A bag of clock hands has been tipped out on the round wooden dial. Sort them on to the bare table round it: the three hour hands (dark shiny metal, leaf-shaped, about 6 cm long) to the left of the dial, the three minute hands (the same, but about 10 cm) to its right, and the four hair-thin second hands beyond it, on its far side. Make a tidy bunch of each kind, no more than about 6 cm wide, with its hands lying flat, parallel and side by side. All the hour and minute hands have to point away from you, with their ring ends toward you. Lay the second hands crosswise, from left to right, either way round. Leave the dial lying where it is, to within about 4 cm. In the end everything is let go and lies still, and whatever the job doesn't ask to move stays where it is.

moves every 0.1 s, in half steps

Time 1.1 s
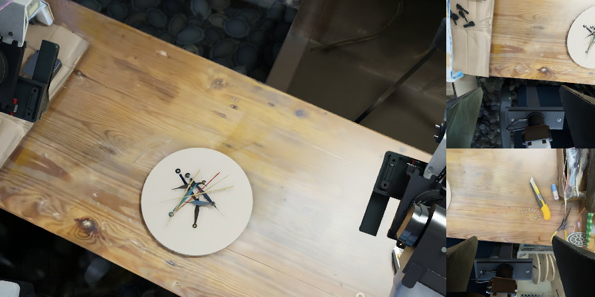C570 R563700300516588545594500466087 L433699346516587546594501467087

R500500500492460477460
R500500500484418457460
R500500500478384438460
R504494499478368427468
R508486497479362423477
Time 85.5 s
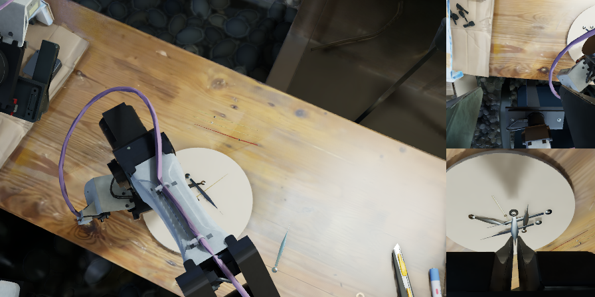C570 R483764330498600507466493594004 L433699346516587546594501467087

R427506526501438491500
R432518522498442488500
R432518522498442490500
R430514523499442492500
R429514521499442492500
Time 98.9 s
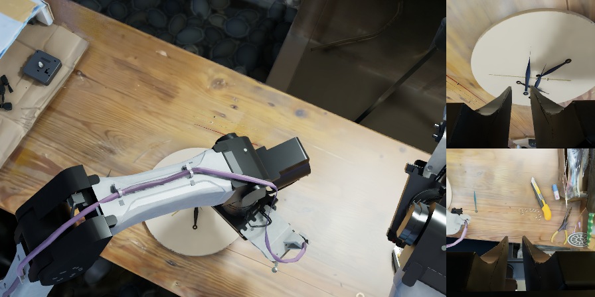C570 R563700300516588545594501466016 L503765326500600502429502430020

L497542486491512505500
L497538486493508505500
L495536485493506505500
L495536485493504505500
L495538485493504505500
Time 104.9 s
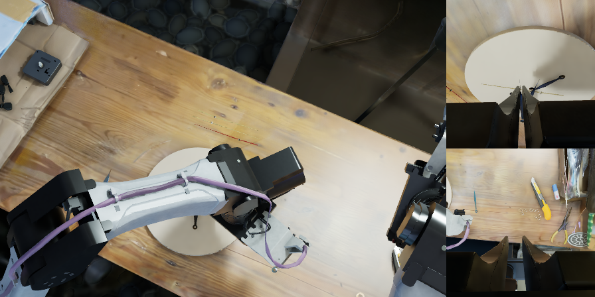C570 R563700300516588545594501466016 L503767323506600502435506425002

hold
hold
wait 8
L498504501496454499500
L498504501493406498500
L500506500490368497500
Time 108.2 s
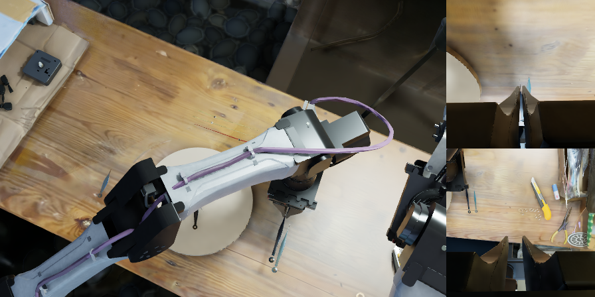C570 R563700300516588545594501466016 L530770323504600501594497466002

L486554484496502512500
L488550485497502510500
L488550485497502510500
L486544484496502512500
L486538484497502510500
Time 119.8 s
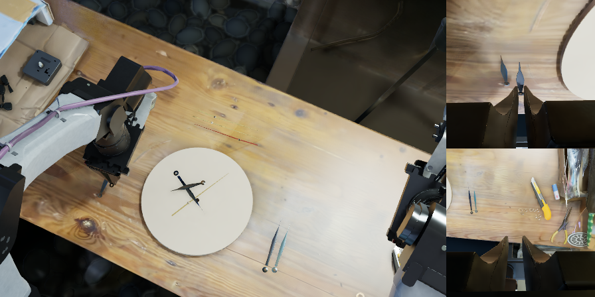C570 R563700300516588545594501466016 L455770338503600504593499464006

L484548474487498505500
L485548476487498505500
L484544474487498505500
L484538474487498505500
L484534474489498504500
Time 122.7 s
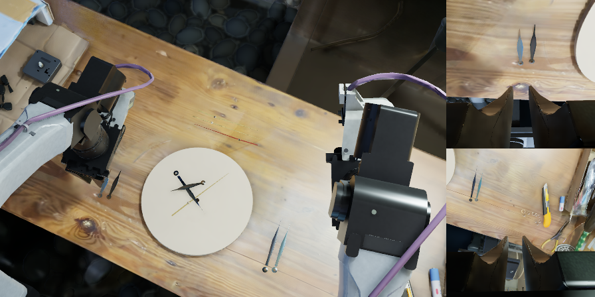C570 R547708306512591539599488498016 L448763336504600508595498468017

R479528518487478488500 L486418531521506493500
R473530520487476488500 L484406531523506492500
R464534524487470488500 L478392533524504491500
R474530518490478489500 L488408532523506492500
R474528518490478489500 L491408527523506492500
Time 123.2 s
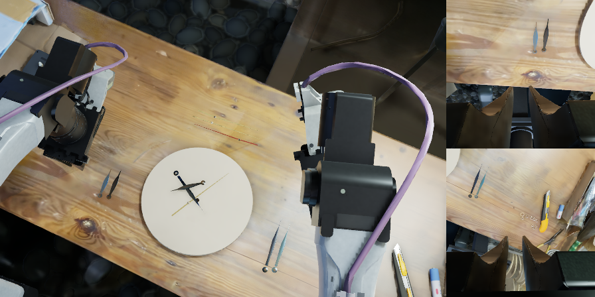C570 R541712310511593535597483514016 L443750339506599515595499468017

R471528519488476490500 L488404521521506493500
R462534524485470488500 L484390525523504492500
R473530518488478491500 L492406526523506492500
R469530520490474489500 L493406522524506491500
R461532522489468487500 L490402514523506492500
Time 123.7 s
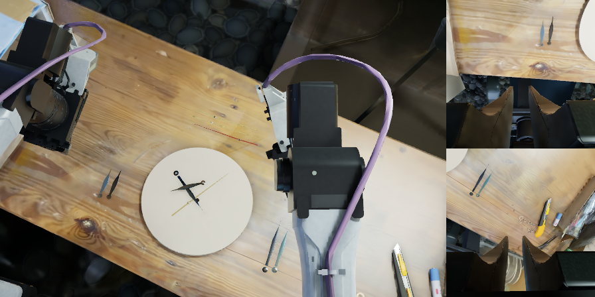C570 R535716313510594531593480531016 L439737341508597521595500468017

R459536523487468488500 L490402514524504491500
R460542525485466488500 L492394518526504491500
R460542525485466488500 L490392512524504491500
R461538522488468490500 L491402512524506491500
R459538523488466490500 L493400511525506493500
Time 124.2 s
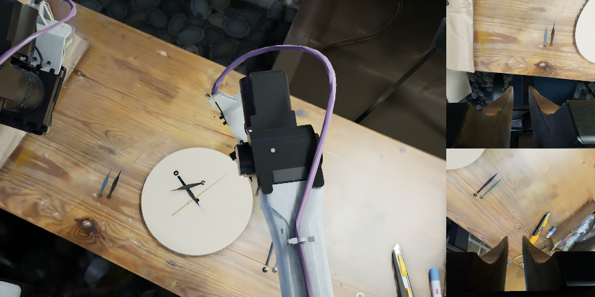C570 R526722317509596526583479551016 L435722344510595531595500469017

R456538524488462490500 L492394507525506493500
R459536523490466489500 L495400508525506493500
R456538526490464491500 L493402509524504491500
R455536529490462491500 L493402505521506493500
R460532525491464493500 L494410506521506493500
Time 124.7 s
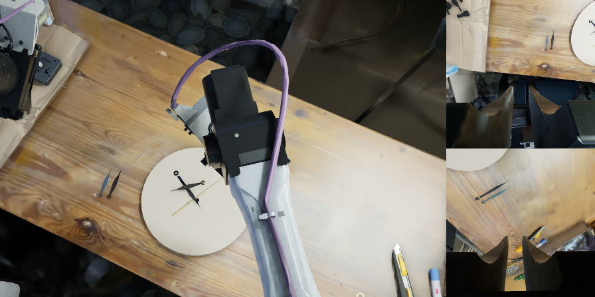C570 R518729321508598519569480570016 L432705345513590542595501469017

R453536530491460493500 L502440506515506495500
R445536537492454495500 L504466501509506497500
R436542540490448495500 L506480498506506498500
R431548540490446495500 L505480496506504498500
R433550539490446497500 L505478496506504498500
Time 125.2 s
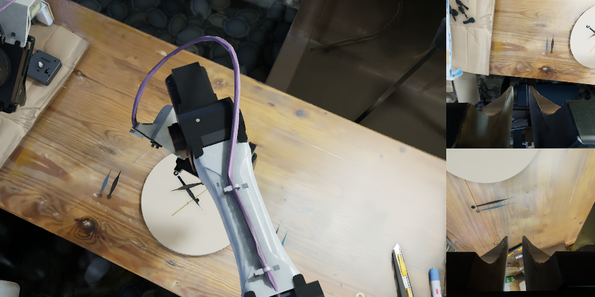C570 R509739326509599513546484587016 L432701346514589544595501468017

R431550538489444500500 L505478496506504498500
R432552535490444502500 L506482498506504498500
R432556535488442502500 L506490498
R433560533488442502500 L503494497
R434564530489442504500 L501496497
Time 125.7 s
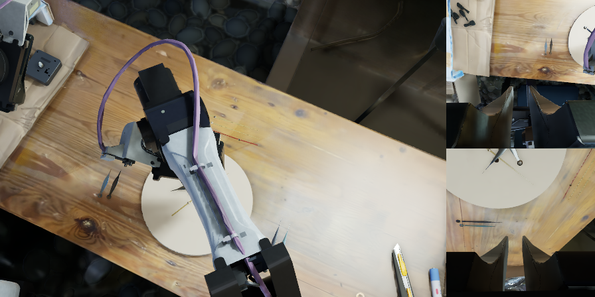C570 R499750332507600507515492599016 L432699346515588546594501467017

R441570525488442507500
R446568522488444507500
R459550515491456505500
R465546508491458505500
R470544505492458507500
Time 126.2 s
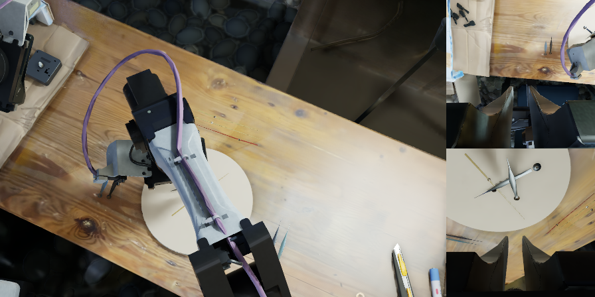C570 R494760336504600504487497599016 L432699346515588546594501467017

R475548501489460506500
R480554490488470502500
R483554489490482502500
R486548486490488502500
R486542486490492502500
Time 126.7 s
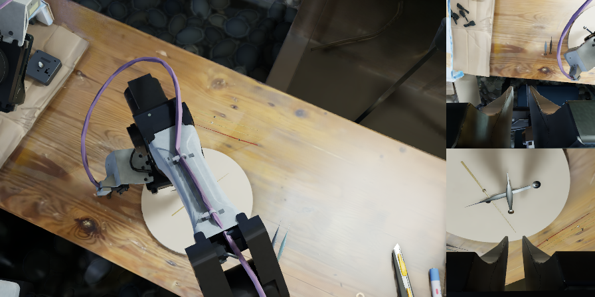C570 R493765337502600502475498597016 L432699346515588546594501467017

R486540486492494501500
R486542486492496501500
R488544485492496501500
R488540485492496501500
R488534483492496501500
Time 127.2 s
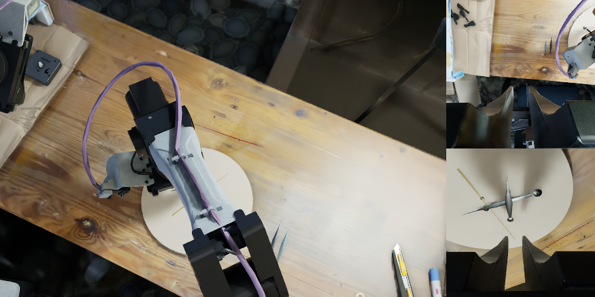C570 R492768338502600502475498597016 L432699346515587546594501467017

R488528485492496501500
R488524485492496501500
R488524485492496501500
R486524486492496503500
R489522487494496502500
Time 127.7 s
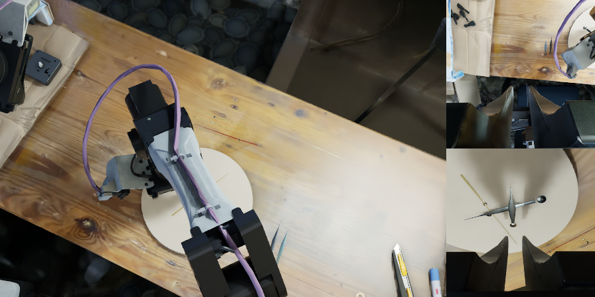C570 R492770336502600500474500597016 L432699346515587546594501467017

R491514493
R497504497
hold
hold
hold
R497502499
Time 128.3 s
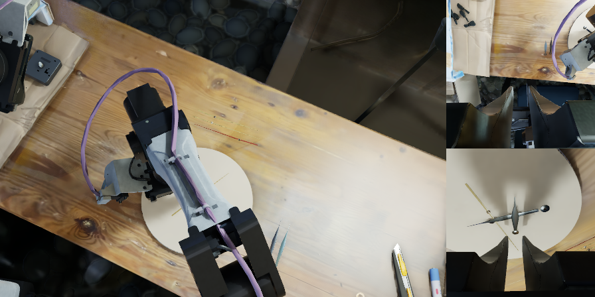C570 R491772336501600499473501596016 L432699346515587546594501467017

R494506496500498500500
R494510496
R497512497
R500514500
R502516499
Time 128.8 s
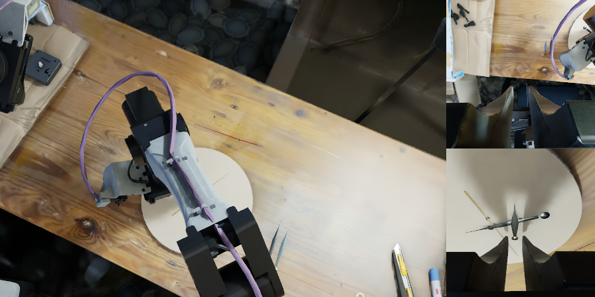C570 R490774336501600499472501596016 L432699346515587546594501467017

R504518499
R504520499
R504514499
R504508499
R504508499
R504508499
R504508499
R504508499
R504508499
R504508499
R504506499
R504506499
R504506499
R504506499
R504506499
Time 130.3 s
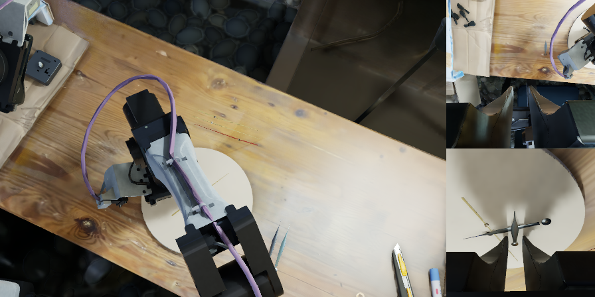C570 R490775335501600499472501596016 L432699346515587546594501467017

R504506499499502498490
R504506499499502498490
R504506494
R505506492
R504506492
R504506494
R503492497500500500506
R500478500503500501500
R500466500505500502500
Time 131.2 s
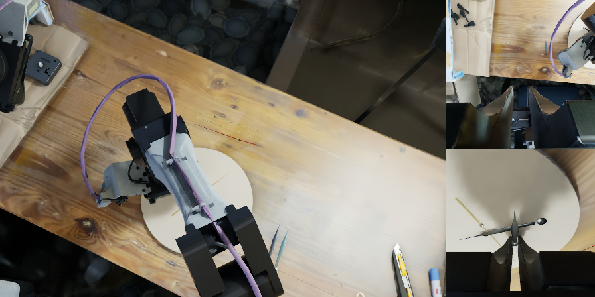C570 R490775336500600501472499596006 L432699346515587546594501467017

R501454502508500504500
R499444503510516505500
R498432505511532507500
R494434513513530508500
R489434523519520510500
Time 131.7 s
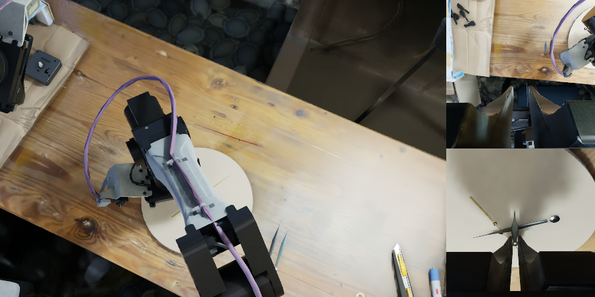C570 R492775332503600496481504598006 L432699346515587546594501467017

R486434531520512510500
R484434531520506510500
R484434531520504510500
R484434533520504510500
R486438531520502510500
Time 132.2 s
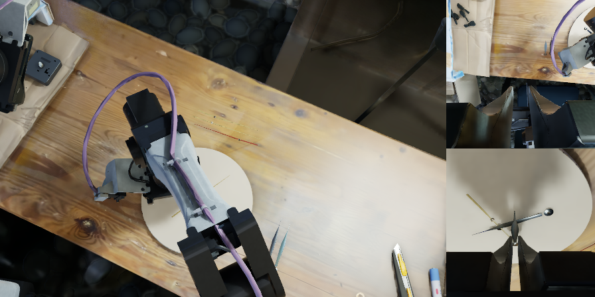C570 R491772334501600500484500599006 L432699346515587546594501467017

R489452523515502507500
R494474513508500504500
R498496505
R500506500
R501508497
R501508497
R501506497
R501506497
R501506497
R502506499
R502506499
R501506497
R499506498497546503500
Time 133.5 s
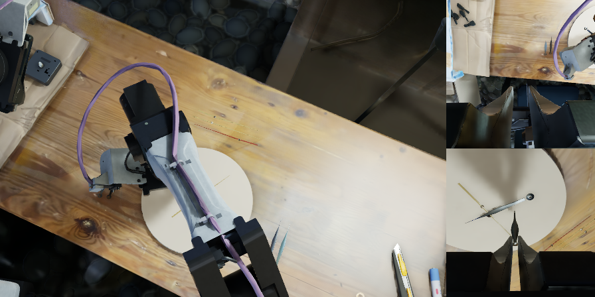C570 R490766336498600506487494599006 L432699346515587546594501467017

R501506497496594506500
R498506501495632508500
R501510497493652509500
R503512497493662511500
R502510495493668511500
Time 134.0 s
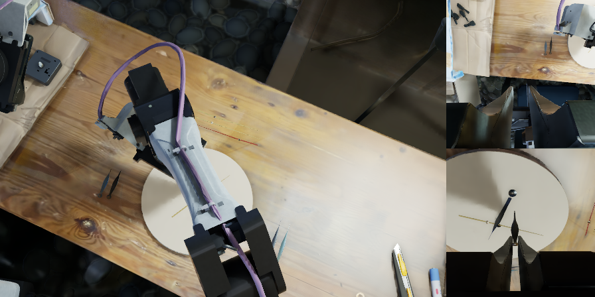C570 R490766336498600506560496580006 L432699346515587546594501467017

R476508492495638508500
R450506490496608506500
R433508492495584504500
R424508489496570501500
R420510490496564501500
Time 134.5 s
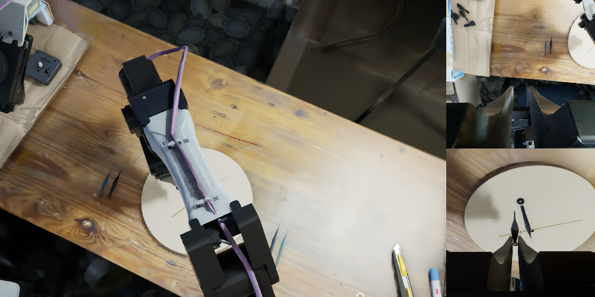C570 R481766335499600504595500530006 L432699346515587546594501467017

R425510491497562499500
R428510494497562499500
R430510493499564498500
R428512494499562498500
R430512493499562498500
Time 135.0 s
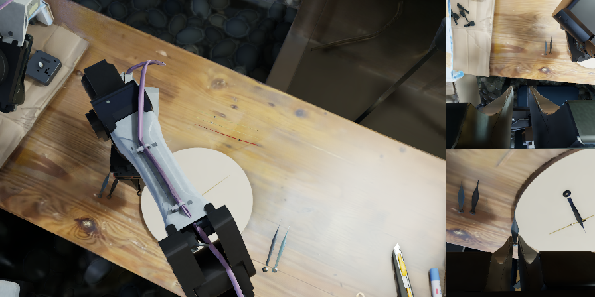C570 R466765333499600503600501495006 L432699346515587546594501467017

R437518497499562498500
R446522496499562496500
R466534500499546496500
R482542502500530494500
R496544501500516494500
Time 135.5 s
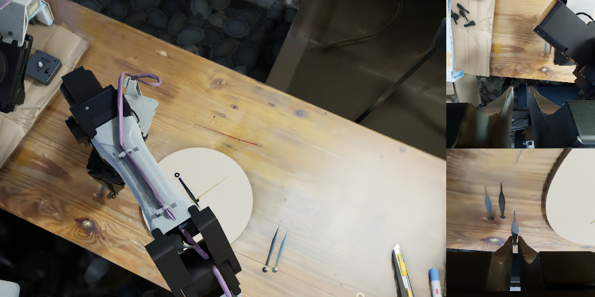C570 R457768333499600502595502467006 L432699346515587546594501467017

R502546499497508492500
R506546494497504491500
R508546493497502491500
R508544493497502491500
R509544490497500491500
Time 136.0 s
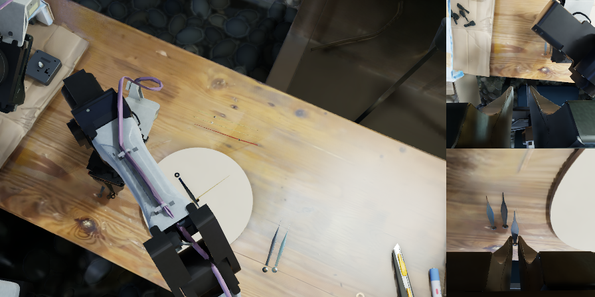C570 R457771333499600502594502465006 L432699346515587546594501467017

R508544493497500492500
R509542490497500491500
R509532490497500491500
R508528493497500492500
R508528493497500492500
R508528493497500492500
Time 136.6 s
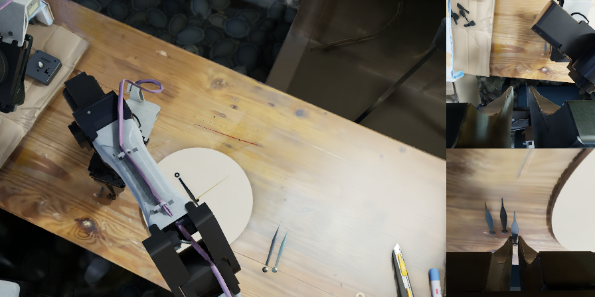C570 R457773333499600502594502465006 L432699346515587546594501467017

R508528493497500492500
R508524493497500492500
R505518496500500494500
R502508499
hold
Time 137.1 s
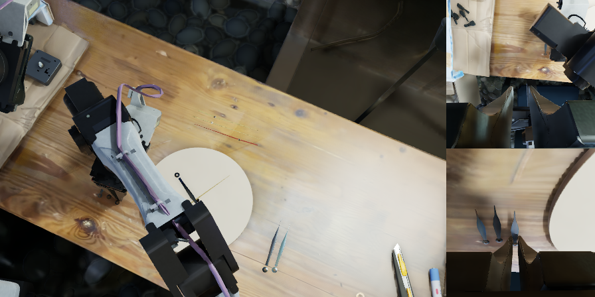C570 R458777332502600501594498465006 L432699346515587546594501467017

hold
hold
hold
hold
R500500500500500500514
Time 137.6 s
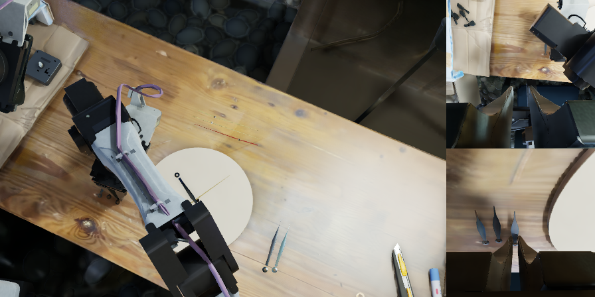C570 R458777332503600501594498465008 L432699346515587546594501467017

R500500500500500500511
R500500500500500500507
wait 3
R497474503503500503500
R494450506508500505500
R496424506512500509500
R497396503515500512500
R523390494516500509500
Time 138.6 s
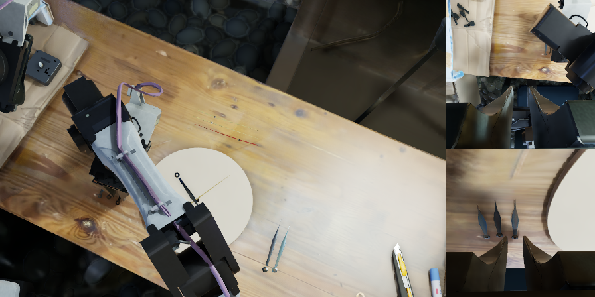C570 R458773332502600502594499465017 L432699346515587546594501467017

R550398484517500507500
R574420480516500503500
R562442488513498502500
R571448491511500500500 L512508498499508504508
R574446488513498500500 L523516494499518509508
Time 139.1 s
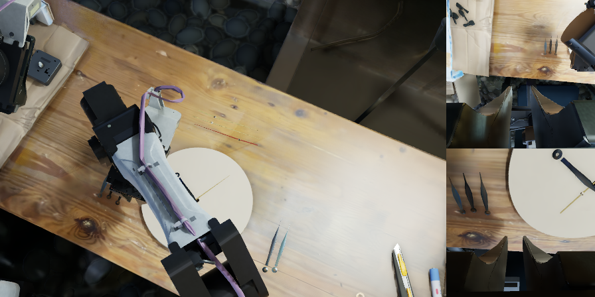C570 R468764326502600507593501464017 L433700345516588545594501465022

R585438482515498499500 L531522493499524515505
R565440492515496501500 L522514496500520513500
R566438493515496501500 L519514495503522514500
R572444487515496499500 L522516496502524516500
R584442480512496498500 L529522492500528519500
